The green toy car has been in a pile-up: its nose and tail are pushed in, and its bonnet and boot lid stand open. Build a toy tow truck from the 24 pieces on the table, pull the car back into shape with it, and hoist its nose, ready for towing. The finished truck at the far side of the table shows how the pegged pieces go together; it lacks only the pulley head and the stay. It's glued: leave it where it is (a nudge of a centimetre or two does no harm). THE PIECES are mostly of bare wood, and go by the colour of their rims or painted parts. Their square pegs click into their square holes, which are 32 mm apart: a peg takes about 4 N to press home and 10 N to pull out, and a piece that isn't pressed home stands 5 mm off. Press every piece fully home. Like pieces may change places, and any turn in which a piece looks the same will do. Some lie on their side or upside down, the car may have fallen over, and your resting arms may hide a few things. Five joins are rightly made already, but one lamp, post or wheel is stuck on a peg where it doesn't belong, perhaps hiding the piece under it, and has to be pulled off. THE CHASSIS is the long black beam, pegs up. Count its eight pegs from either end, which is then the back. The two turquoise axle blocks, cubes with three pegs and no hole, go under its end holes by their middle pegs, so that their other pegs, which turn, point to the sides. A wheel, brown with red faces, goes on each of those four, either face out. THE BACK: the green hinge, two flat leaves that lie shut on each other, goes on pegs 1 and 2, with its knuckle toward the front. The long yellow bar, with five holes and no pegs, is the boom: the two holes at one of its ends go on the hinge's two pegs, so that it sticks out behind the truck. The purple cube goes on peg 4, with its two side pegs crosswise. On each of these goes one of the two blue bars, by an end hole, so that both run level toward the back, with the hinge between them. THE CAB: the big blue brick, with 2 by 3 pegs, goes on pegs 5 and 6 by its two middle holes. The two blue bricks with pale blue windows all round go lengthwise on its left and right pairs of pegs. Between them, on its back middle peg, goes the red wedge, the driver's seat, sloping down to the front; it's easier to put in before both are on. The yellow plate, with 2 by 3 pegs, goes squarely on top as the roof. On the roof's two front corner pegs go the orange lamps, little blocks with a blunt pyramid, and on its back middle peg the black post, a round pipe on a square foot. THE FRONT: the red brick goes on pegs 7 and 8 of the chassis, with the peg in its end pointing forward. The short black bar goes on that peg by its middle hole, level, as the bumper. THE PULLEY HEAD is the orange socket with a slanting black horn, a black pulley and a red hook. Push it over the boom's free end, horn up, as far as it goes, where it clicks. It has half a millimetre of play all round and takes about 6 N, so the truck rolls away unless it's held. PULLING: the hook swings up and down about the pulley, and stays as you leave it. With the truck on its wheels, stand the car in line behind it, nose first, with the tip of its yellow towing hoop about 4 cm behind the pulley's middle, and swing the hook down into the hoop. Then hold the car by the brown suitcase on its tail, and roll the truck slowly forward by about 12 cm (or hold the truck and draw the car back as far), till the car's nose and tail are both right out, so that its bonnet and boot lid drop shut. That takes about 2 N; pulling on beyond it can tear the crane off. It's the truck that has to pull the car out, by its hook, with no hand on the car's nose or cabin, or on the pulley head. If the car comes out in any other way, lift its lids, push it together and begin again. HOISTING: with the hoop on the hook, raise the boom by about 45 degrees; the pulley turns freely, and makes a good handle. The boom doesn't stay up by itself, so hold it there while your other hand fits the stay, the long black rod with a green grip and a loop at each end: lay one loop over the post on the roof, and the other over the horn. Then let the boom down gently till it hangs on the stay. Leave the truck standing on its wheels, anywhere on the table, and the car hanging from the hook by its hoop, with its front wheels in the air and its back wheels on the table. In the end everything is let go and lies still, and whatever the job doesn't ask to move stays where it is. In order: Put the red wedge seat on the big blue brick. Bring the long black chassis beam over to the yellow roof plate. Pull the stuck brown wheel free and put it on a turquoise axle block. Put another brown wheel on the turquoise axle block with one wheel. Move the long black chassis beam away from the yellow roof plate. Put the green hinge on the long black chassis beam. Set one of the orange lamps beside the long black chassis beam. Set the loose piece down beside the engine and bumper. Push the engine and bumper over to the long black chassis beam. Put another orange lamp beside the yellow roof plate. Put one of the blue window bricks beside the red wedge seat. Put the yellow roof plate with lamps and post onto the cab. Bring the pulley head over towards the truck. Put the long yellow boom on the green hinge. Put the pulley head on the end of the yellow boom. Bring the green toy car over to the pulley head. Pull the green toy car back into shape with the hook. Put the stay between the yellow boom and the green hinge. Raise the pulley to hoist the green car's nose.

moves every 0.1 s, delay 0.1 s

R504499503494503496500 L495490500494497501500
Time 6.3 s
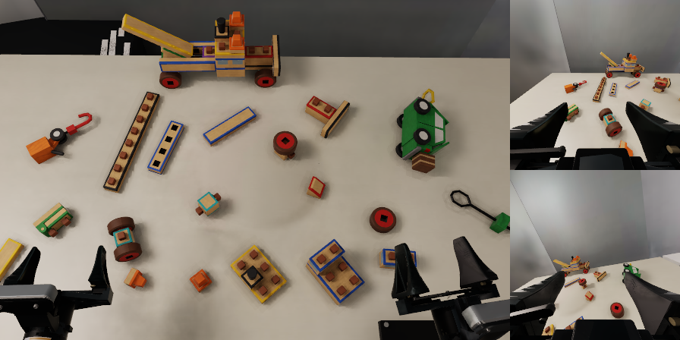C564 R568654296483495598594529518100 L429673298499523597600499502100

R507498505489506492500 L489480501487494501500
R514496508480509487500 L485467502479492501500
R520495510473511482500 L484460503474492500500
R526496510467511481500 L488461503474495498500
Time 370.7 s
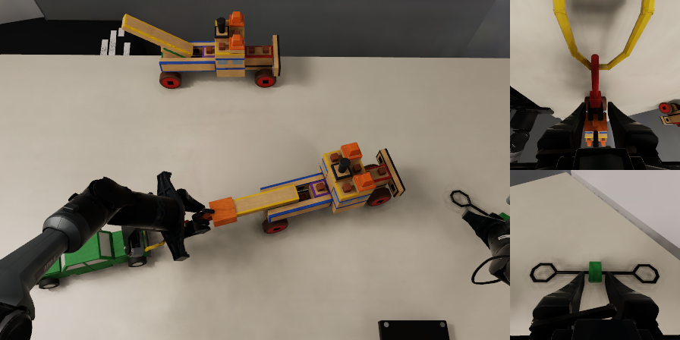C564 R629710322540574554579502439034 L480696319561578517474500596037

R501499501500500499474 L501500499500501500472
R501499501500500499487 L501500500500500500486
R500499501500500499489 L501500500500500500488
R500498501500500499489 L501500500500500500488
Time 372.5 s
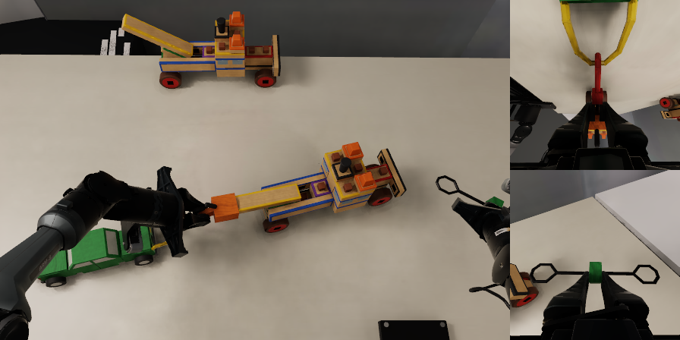C564 R610685321530571563587507451020 L481691320564575516476501597022

R445464515503487504490 L507464501502501493490
R445463514503486504490 L510462501502501493490
R445464513502485505490 L511462502502501492490
R443466508501484505490 L512462503502501492490
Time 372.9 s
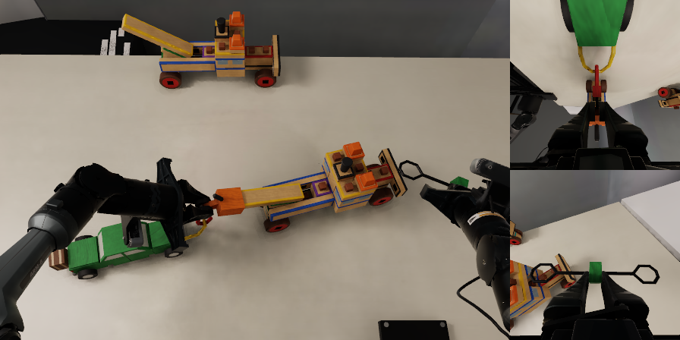C564 R591673327515570569593513467020 L483682320569571517476501597022

R440467505501484506490 L513463503503501492490
R439468500501484507490 L515464503503500492490
R439469497501484508490 L516465503503500492490
R439470493500484508490 L516468503502500493490
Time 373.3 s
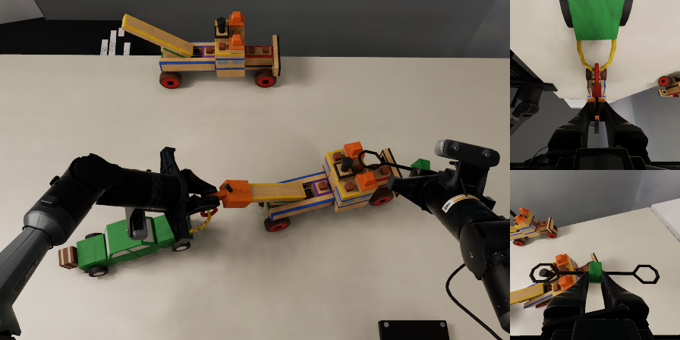C564 R570662329496570572597519486020 L487674322573566517476501597022

R439470490500483508490 L515470503502500493490
R438471488499483507490 L513473502502500494490
R438473487499483507490 L512476502502500494490
R437481494499484507490 L509480501502500495490
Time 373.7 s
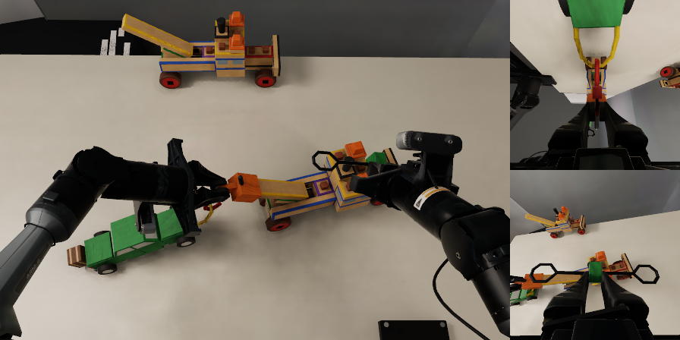C564 R549652326476568569596527507020 L491668323576562518476501597022

R437490502498486506490 L507483501501500496490
R443504512498490505490 L504486501501500497490
R450511519499493504490 L503487500
R468518516500496503490 L502489500
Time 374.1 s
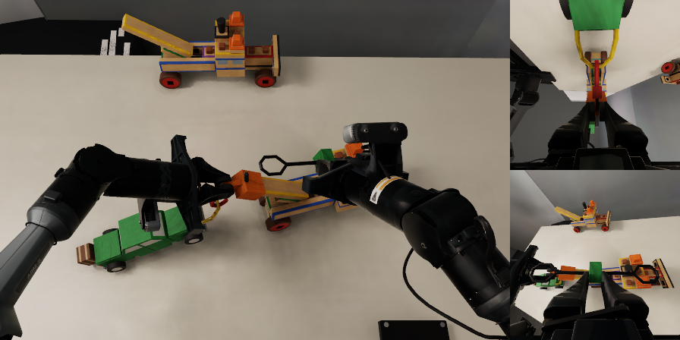C564 R529650327462568562592532521020 L493666323577560519476500597022

R484522510 L502489500
R494516505 L502489500
R498511501 L502489500
R500506500 L501491500
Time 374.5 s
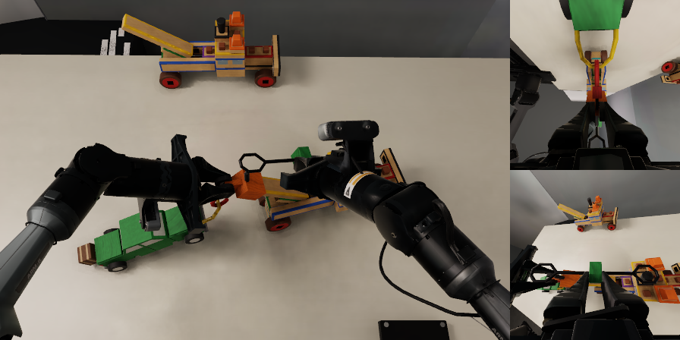C564 R523655330459567562591535523020 L493666323578560519476501597022

R500504500 L501493500
R500504500 L500495499
R501503500 L500497499
R501503500 L500498499
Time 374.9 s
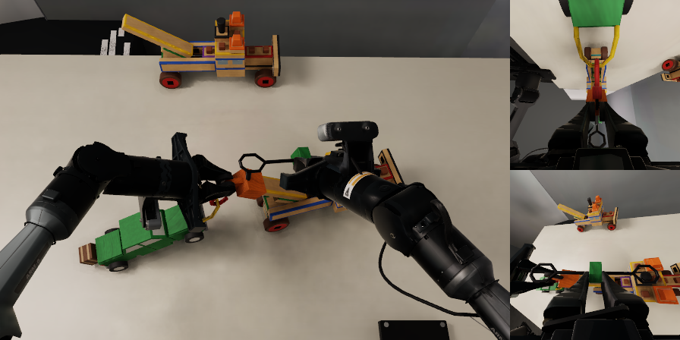C564 R523656330459567562591535523020 L493664323578559519476500597022

R500502500 L500499500
hold
hold
hold
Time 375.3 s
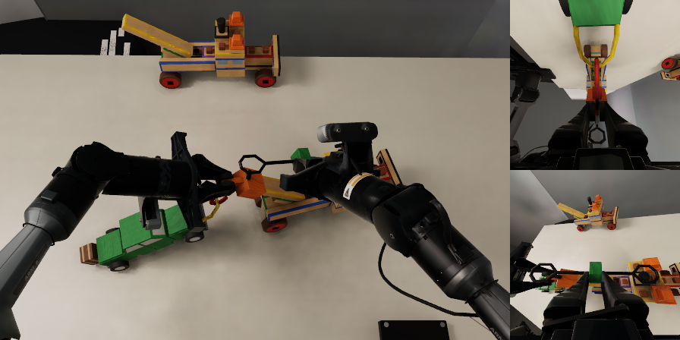C564 R523656330459567562591535523020 L493663323579559519476500597022

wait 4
R500502500
R500505500
R500506500
R499507500
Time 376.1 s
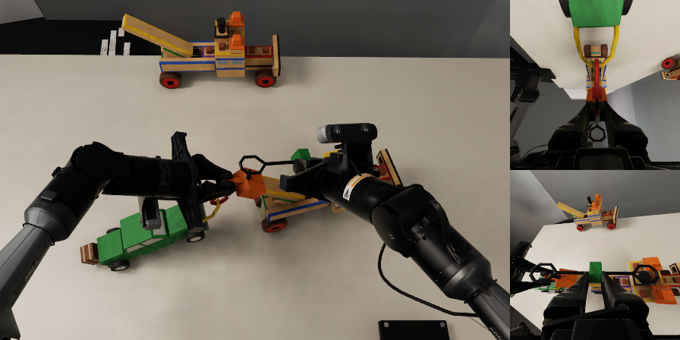C564 R523657330459567562591535523020 L493663323579559519476500597022

R499508500
R499510500
R500511500
R500511500
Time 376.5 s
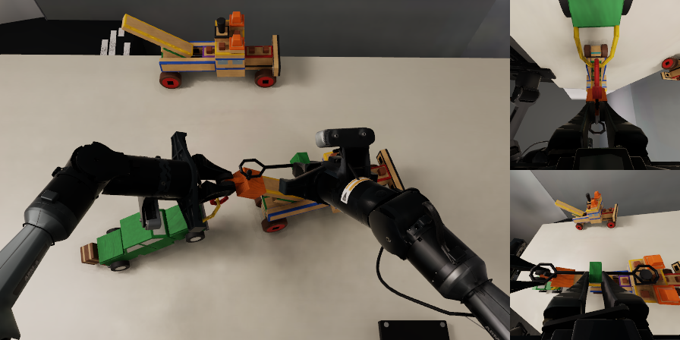C564 R523660330459567562591534523020 L493663323579559519476500597022

R499511500
R499511500
R499510501
R499510500
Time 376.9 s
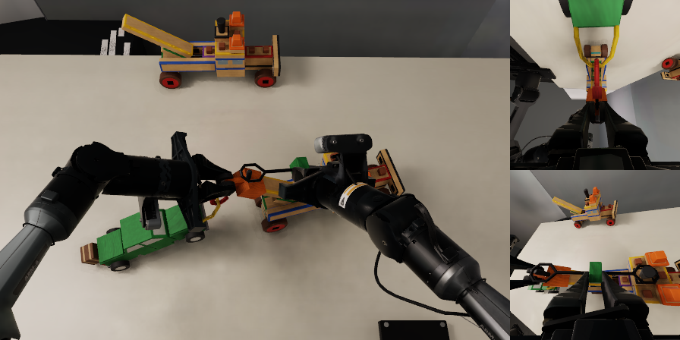C564 R523665330459567562591534523020 L493663323579559519476500597022

R499507500
R499503500
R499502500
R499502499
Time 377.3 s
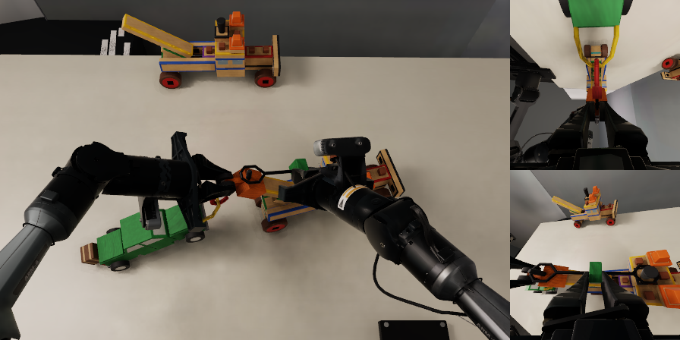C564 R523666330459566562591534523020 L493663323579559519476500597022

R499502499
R499502499
R499502499
R500502499
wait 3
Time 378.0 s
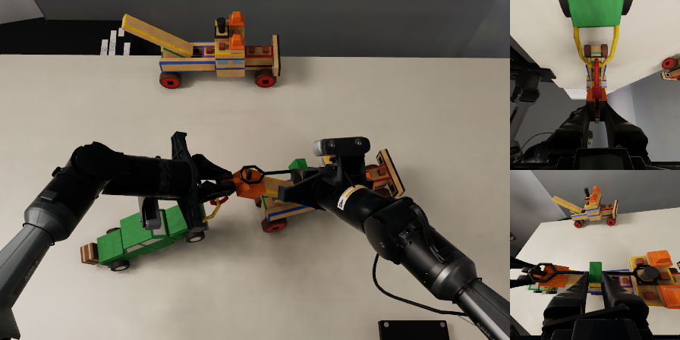C564 R523666330459566562591534524020 L493663323579559519476500597022

hold
R500501500500500500514
R500500500500500500514
R501500500500500500510
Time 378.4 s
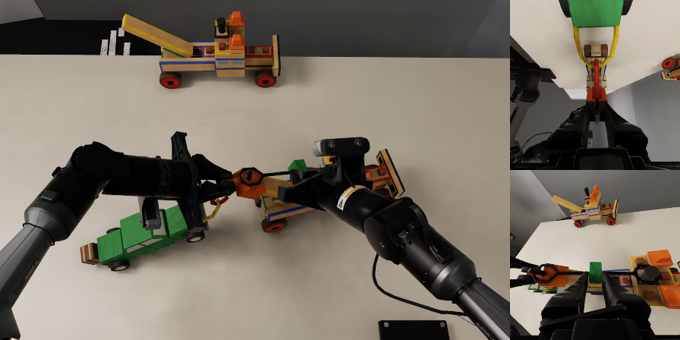C564 R522667330459567562591534524027 L493663323579559519476500597022

R501497501
R506488493
R511480485
R521466489502503500500
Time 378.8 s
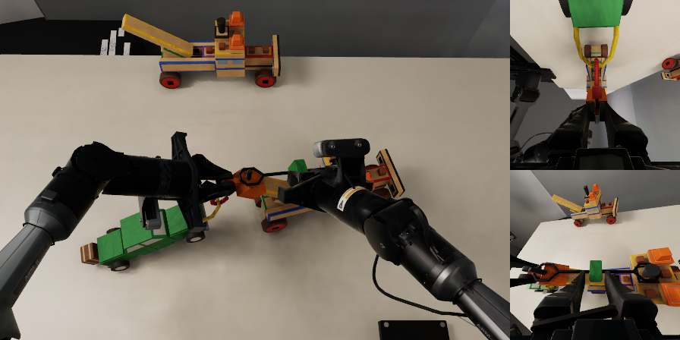C564 R523666329458567562591535523032 L493663323579559519476500597022

R529457498503507501500
R532454511505510502500
R531454520507510502500 L499501500
R526462520507509502500 L497502499
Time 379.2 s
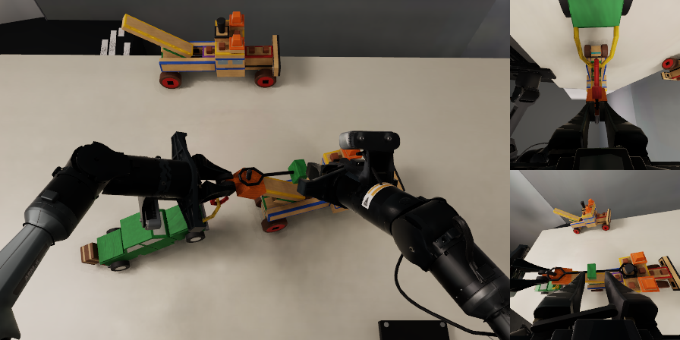C564 R530654329461564566591537517032 L493663323579559519476500597022

R523468517506507501500 L496504499
R515478510504504500500 L495506498
R509486505503502499500 L493508497
R504491502 L492509497
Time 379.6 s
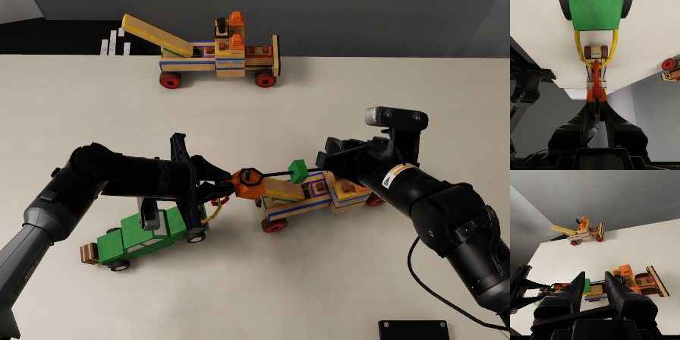C564 R536647334465561571591538512032 L493664323579559519476500597022

R504492501 L492510497
R503492501 L492509497
R503493501 L493509497
R503494501 L494508497
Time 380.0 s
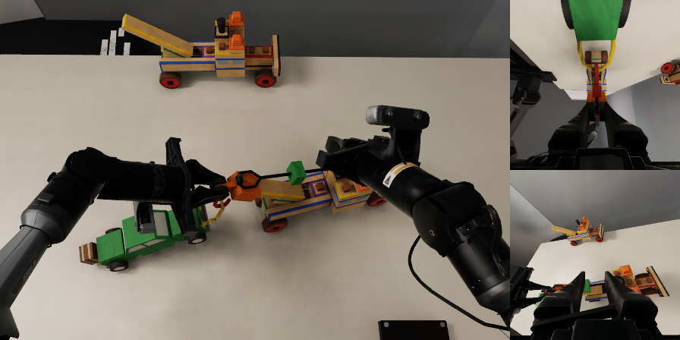C564 R536646334465561572592538512032 L490667323579559519477501597022

R503495501 L495507497
R502497500 L496506497
R501498500 L497505498
L498503498
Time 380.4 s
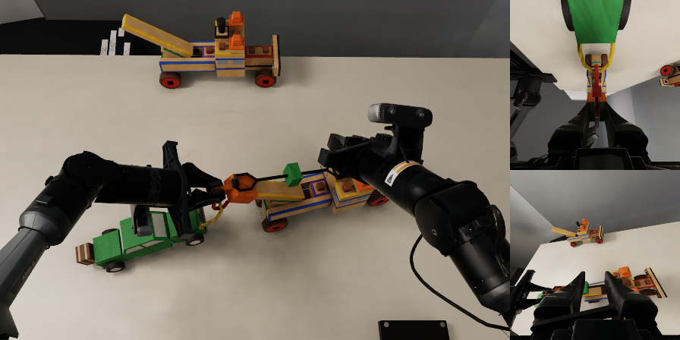C564 R537645334466560572592538512032 L489669322579559519477501597022

L498502498
L498502498
L498502498
L498502498
L499502498
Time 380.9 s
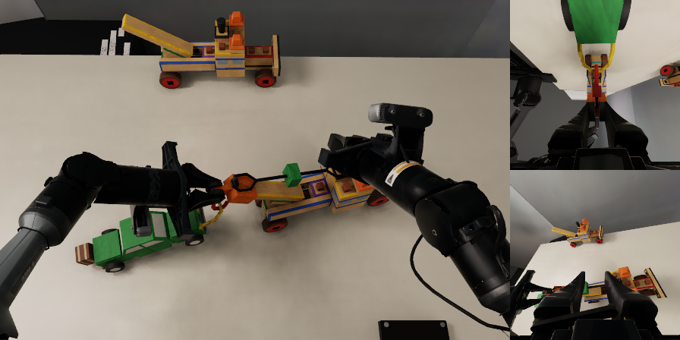C564 R537645334466560572592538512032 L489669322579558519476501597022

L499502499
L499502499
L499502499
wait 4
L500501500500500500517
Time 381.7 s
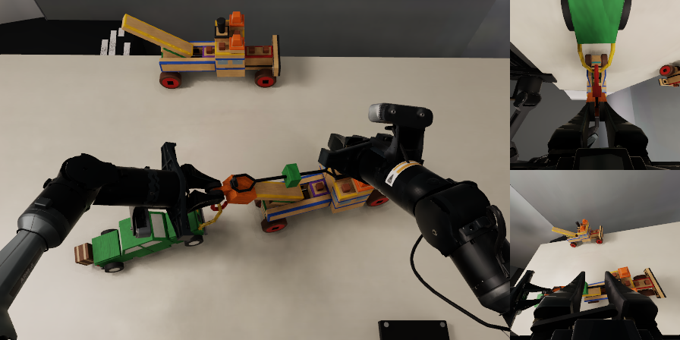C564 R537645334466560572592538512032 L488669322579558519476500597022

L500500500500500500517
L490491498500500500511
L480481498
L471465497508499501500
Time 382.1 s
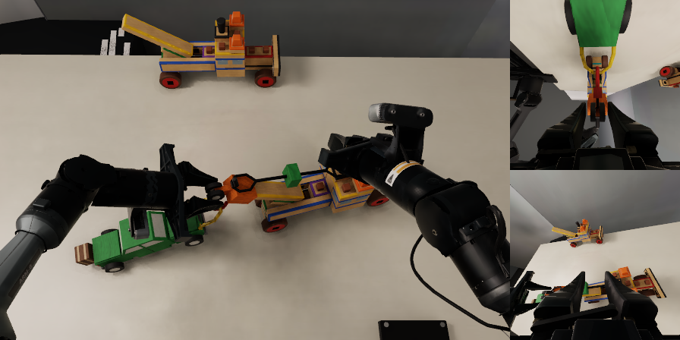C564 R537645334466560572592538512032 L487669321579558519476501597037

L468453498515498502500
L472448500521497504500
L478449501524497505500
L484457501521497505500
